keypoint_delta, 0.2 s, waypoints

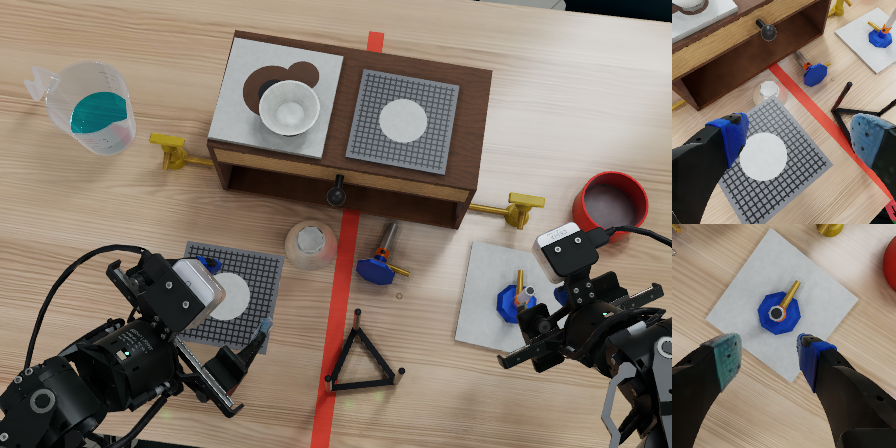R 210 800 178, -20 87 44, 91 0 41, 35. L -88 715 167, 61 55 57, 67 1 -74, 66. Camera 899, 0 95 31, 100 0 0

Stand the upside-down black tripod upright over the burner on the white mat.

R500500500496500498504500502 L552506507466538484498539460
